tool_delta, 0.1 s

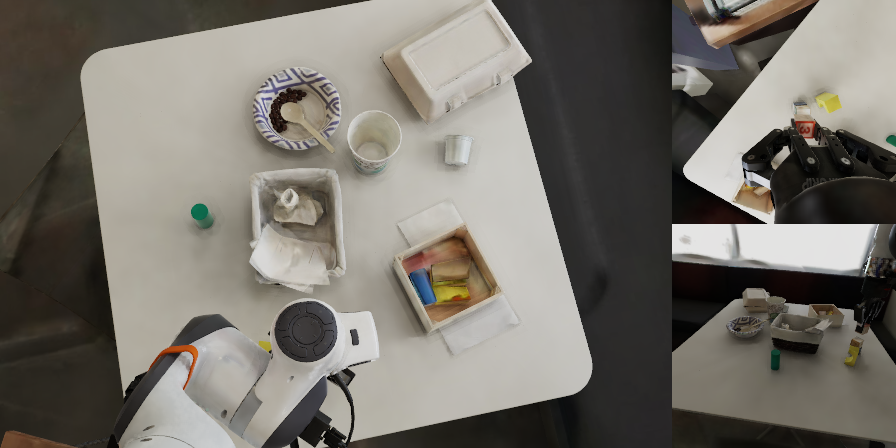R -33 1206 90, -1 100 -1, -82 0 58, 31. Camera 1311, 0 97 24, 100 0 0

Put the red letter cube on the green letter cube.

R502506500500499492485
